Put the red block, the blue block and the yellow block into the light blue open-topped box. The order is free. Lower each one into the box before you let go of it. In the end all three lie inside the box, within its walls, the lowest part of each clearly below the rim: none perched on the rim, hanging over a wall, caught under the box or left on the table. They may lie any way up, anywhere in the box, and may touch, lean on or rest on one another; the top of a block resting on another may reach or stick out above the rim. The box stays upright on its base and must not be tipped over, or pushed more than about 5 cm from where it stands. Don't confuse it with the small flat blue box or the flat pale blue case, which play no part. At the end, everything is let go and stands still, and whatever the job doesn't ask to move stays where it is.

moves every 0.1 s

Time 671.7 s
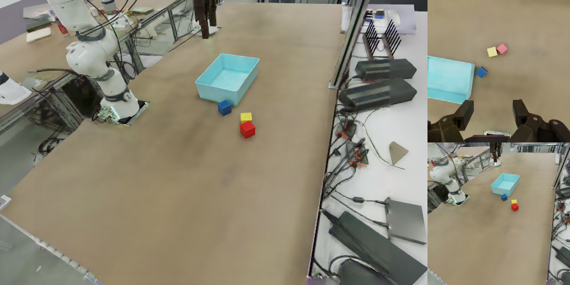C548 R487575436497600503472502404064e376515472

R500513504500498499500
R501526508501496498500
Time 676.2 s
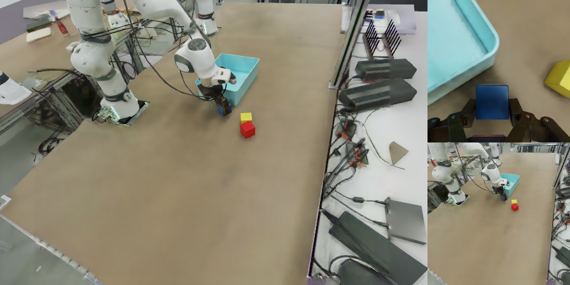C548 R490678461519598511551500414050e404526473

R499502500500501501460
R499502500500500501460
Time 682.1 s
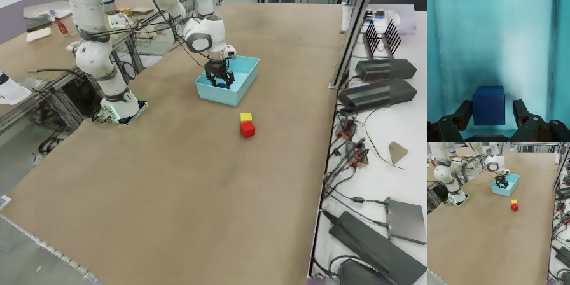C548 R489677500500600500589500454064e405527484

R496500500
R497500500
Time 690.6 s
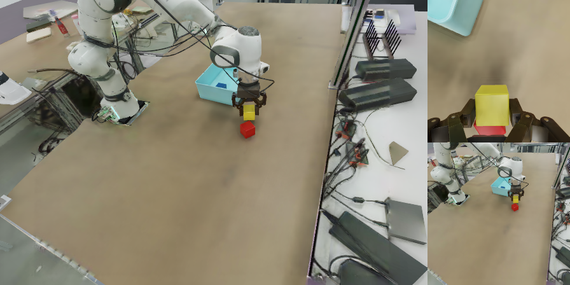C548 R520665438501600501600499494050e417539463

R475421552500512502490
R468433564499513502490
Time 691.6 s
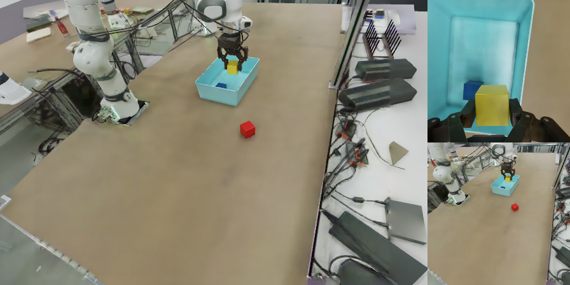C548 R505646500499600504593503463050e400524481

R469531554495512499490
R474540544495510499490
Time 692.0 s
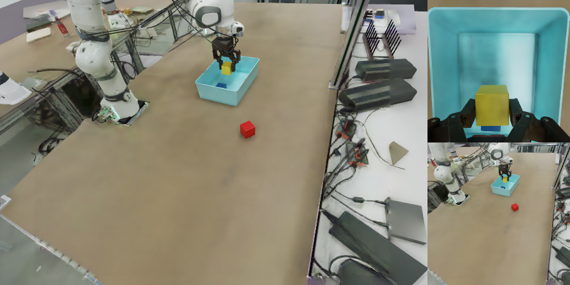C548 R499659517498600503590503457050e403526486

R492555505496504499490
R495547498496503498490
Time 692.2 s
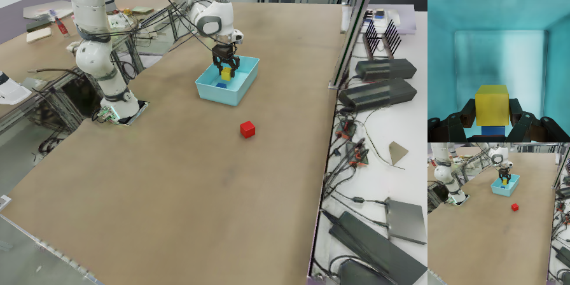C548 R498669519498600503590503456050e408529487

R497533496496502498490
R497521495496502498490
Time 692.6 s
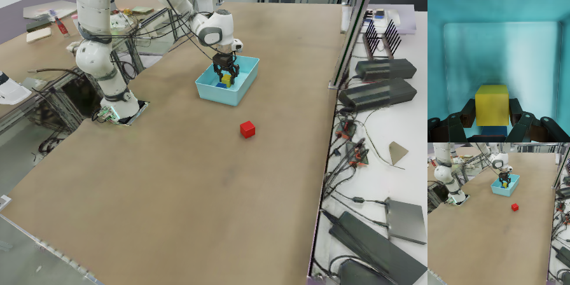C548 R497678519498600503589503455050e412533488

R499501493496502498490
R499502493496501498490
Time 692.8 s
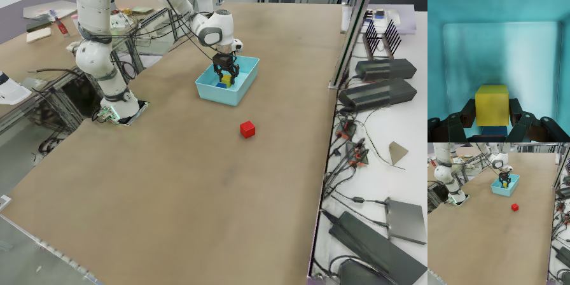C548 R497678519498600503589503455050e413533488

R499502493496501498514
R499502493496501498514
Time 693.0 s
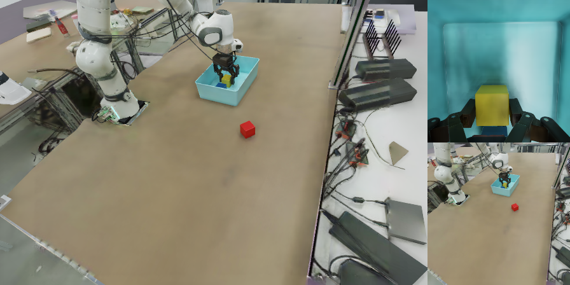C548 R498678519498600503589503455052e413533488

R499502493497501498514
R499501493496501498510
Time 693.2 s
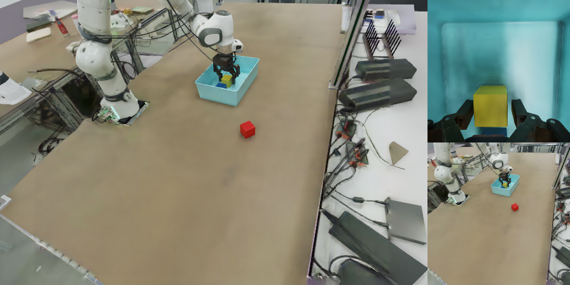C548 R498679519498600503589503455060e413534488

R498499493496501498500
R497498495497501499500
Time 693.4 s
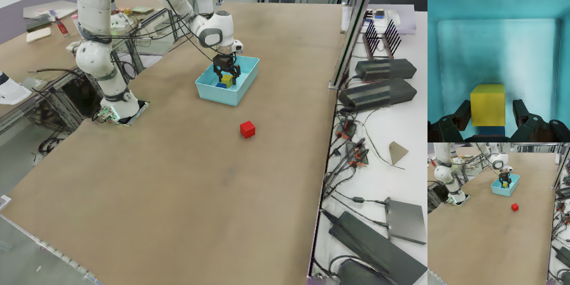C548 R498679518499600501589501455064e413534488

R496497498
R496497498
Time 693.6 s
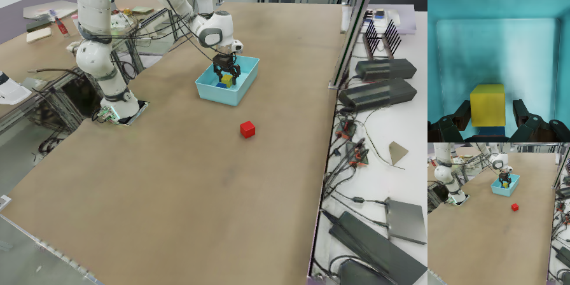C548 R498679518499600500589501454064e413534488

R496497498
R496497498
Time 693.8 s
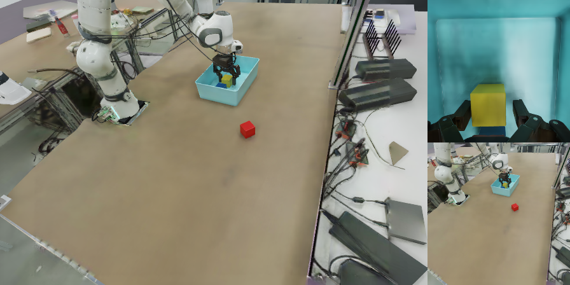C548 R498679518499600500589501454064e413534488

R497496498
R498496499
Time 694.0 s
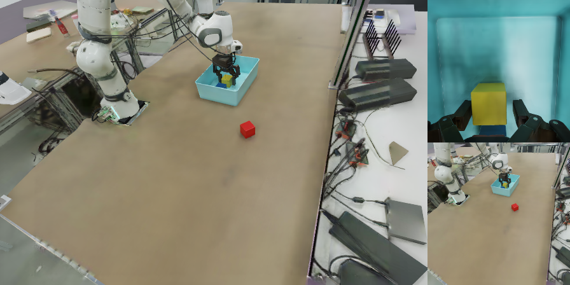C548 R498679517499600500589500454064e413534488

R499496499
R499498500
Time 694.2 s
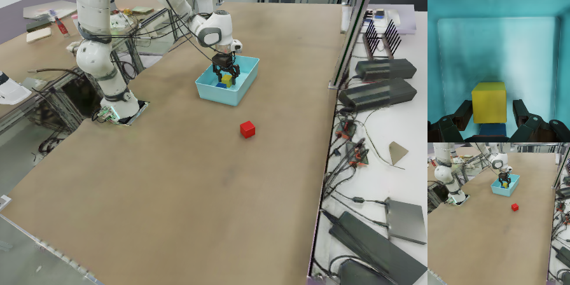C548 R497679517500600500589500454064e412533488

hold
hold
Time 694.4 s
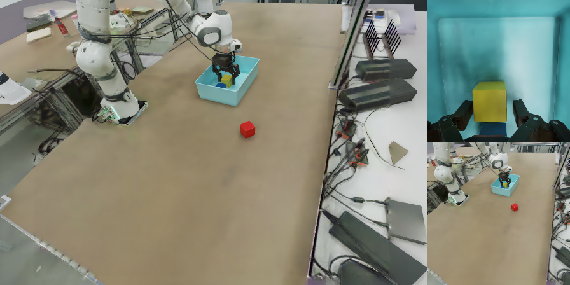C548 R497678517500600500589500454064e412533488

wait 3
R500488500
R500475500
R501455497
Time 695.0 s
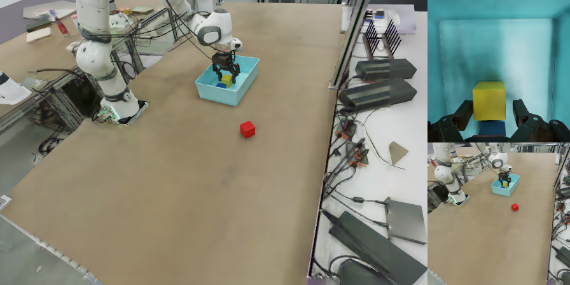C548 R498676517501600500589499454064e410532488

R499439493
R500434480500502501500
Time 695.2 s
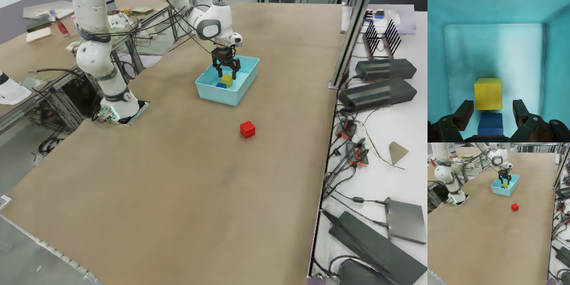C548 R499668516501600499589498454064e406528487

R502435469501503502500
R504446451502507502500
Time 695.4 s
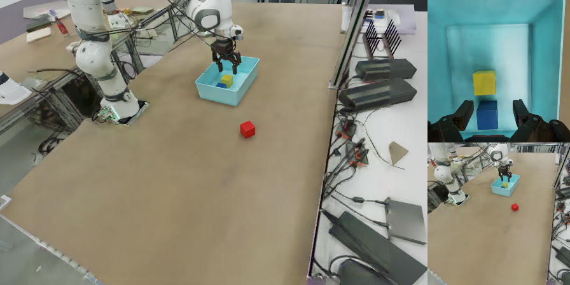C548 R500657511502600497587497451064e401525485

R507457437503509502500
R510470425503512502500
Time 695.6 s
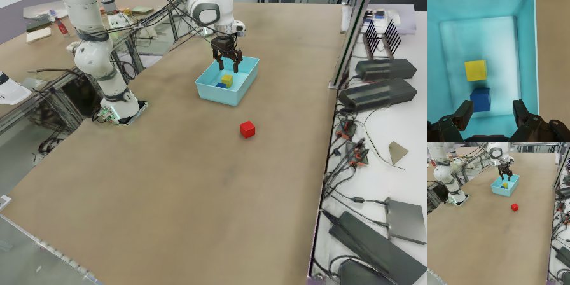C548 R501651500502600497584497446064e398523482

R511479420503514503500
R513488418503516503500
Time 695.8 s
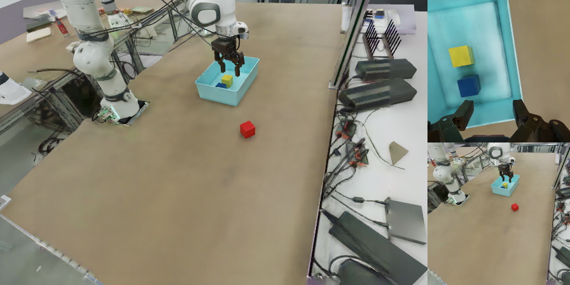C548 R503648486502600497579497438064e396522479

R516492420504517502500
R518497421504518502500
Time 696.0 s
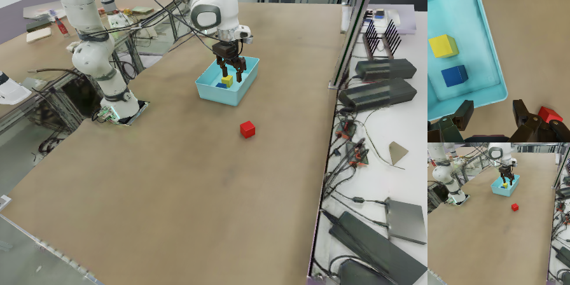C548 R504646472502600496572496430064e396522476

R521502421504518502500
R524510421504517502500
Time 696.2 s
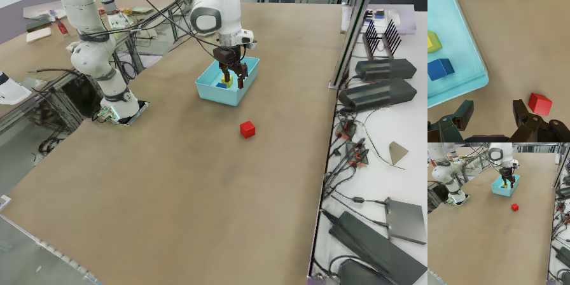C548 R505645462502600496566496425064e397522474

R526516421504517502500
R527526424504516502500
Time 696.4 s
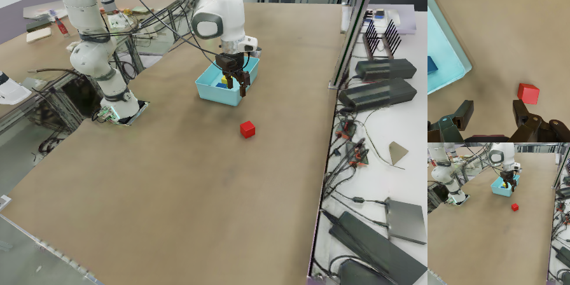C548 R508646445502600496556496417064e401525470

R527533426504515502500
R525542440504512502500
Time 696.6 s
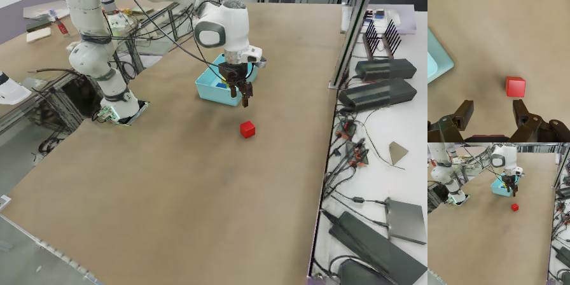C548 R510650433501600497549497413064e405528467

R523548453504509502500
R521548473504505501500
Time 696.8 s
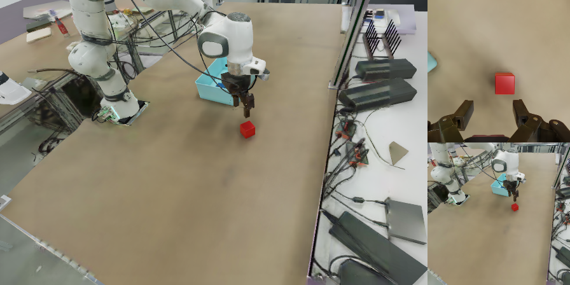C548 R511656425499600497544498410064e410532464

R520545487504502500500
R518532496503500499500
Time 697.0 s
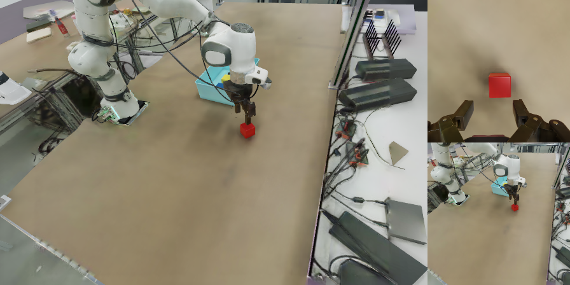C548 R512662423498600497543498410064e413536462

R516519500503499499500
R514509501503499498500
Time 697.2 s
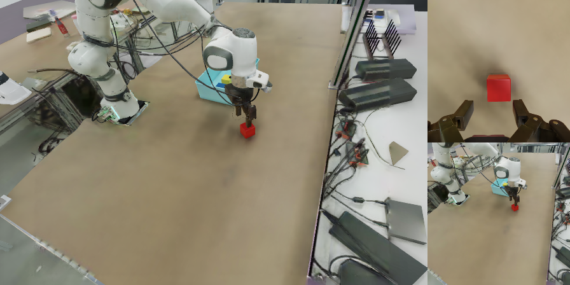C548 R512664423498600497543498410064e415537462

R513504502503499498500
R511504502503499498500
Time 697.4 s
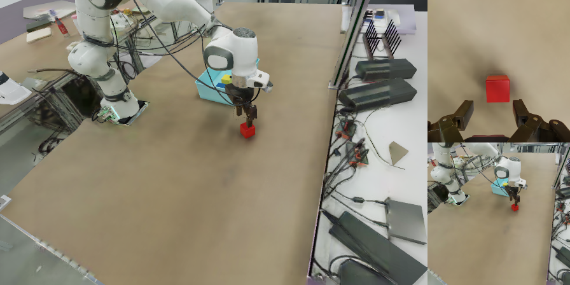C548 R513664423498600497543498410064e415537461

R510505502503499499500
R508506502503498499500
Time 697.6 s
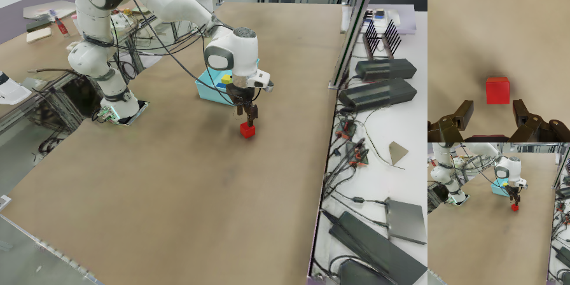C548 R514664423499600498542499409064e415538461

R506506501
R503505500
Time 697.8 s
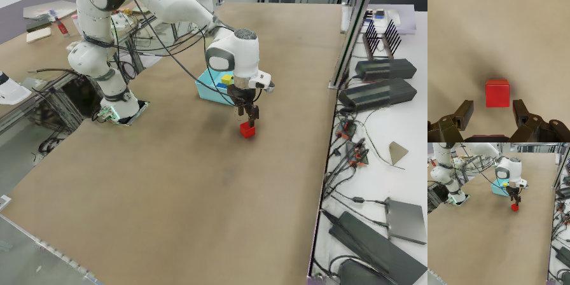C548 R515665423500600500543500410064e416539461

R502502500
hold
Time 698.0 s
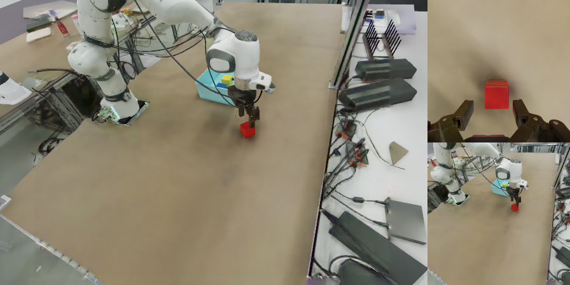C548 R515666423500600500544500410064e417539461

R500498501
R498498501
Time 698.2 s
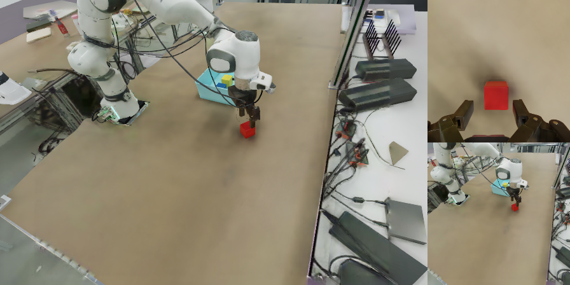C548 R516666423500600500544500410064e417540460

R498499501
R497499501
R497499501
R497499501
R497499501
R497499501
R497504497
R497510493500501501500
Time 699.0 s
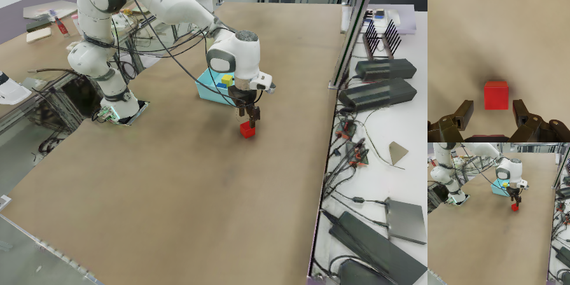C548 R516666423500600500544500410064e417540460

R498519493
R499528495
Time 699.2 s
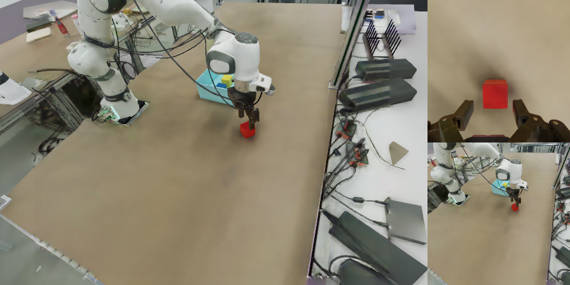C548 R515667422499600500543501410064e417540460

R501533497
R505535498
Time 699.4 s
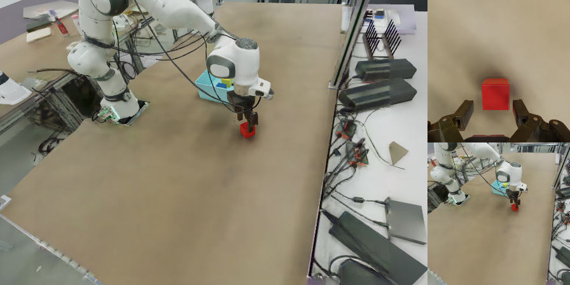C548 R513672422497600501543502410064e419542459

R507530498
R508523497
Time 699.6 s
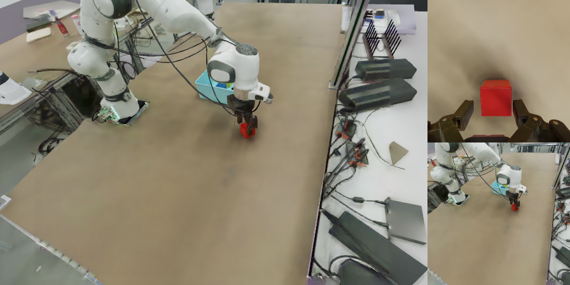C548 R513676422497600501543502410064e420544459

R509515497
R509508496499500497500
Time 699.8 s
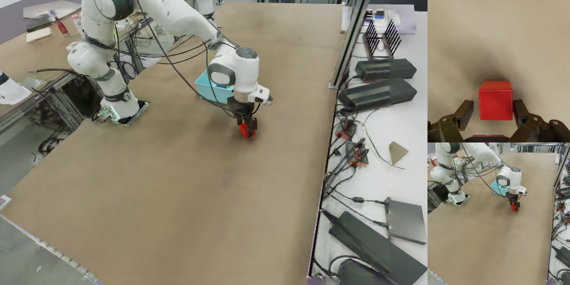C548 R513678422497600501543502410064e421545458

R510505496499500497500
R509503497
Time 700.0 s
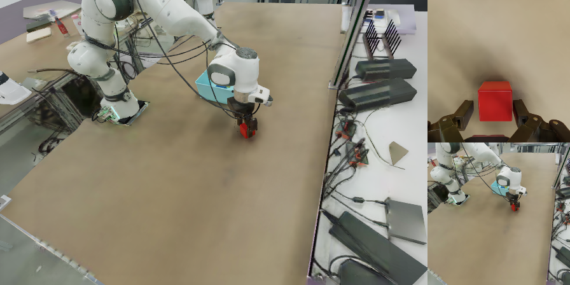C548 R513679422497600501543502410064e421545458

R508504497499500498460
R508504497499500498460
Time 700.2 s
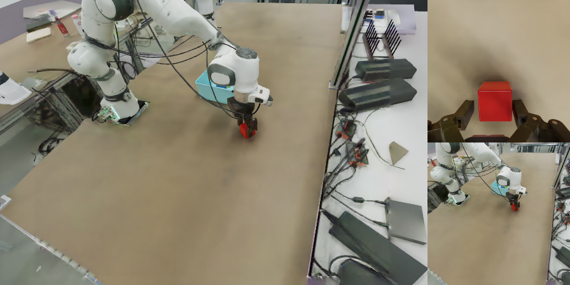C548 R513678422498600501543502410059e421545458

R508504497499500498460
R507504498499500498460
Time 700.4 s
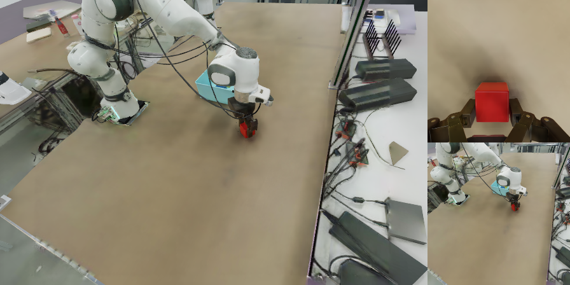C548 R514678421498600501543501410051e421545458

R505504499499500499460
R505504499499500499460
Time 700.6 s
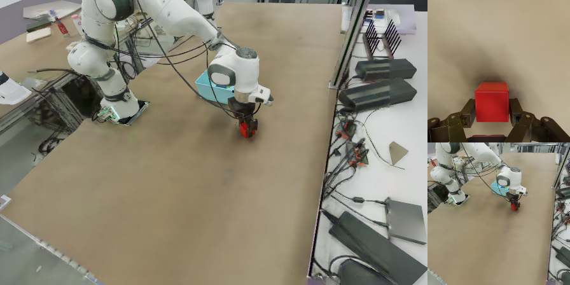C548 R514678421498600501543501410051e421545458

R505504499499500499460
R505504499
R505504499
R505504499
R505504499
R505504499
R505504499
R505504499
R505504499
R505504499
R505504499
R504504499
R504504499
R505504499
R505504499
R505504499
R504504499
R504504499
R504491499
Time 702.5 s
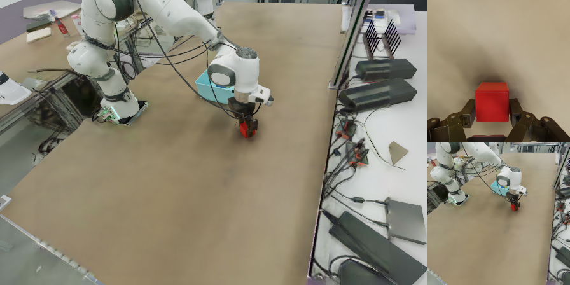C548 R514678421499600500543501410051e421545458

R504478499
R503456506500498499490
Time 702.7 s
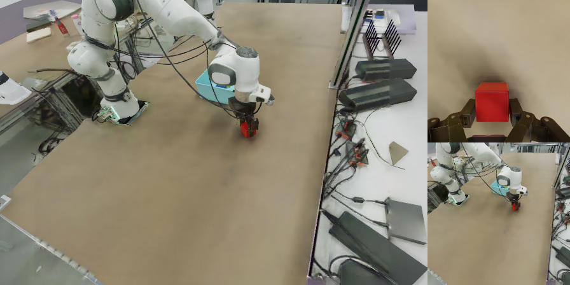C548 R516677421500600500543500410051e421545458

R499436512500496500490
R493423529500493501490
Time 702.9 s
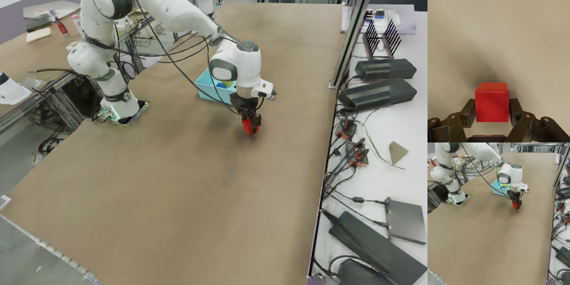C548 R518671422502600500545499411051e419543459

R486416542500491502490
R480423561499489503490
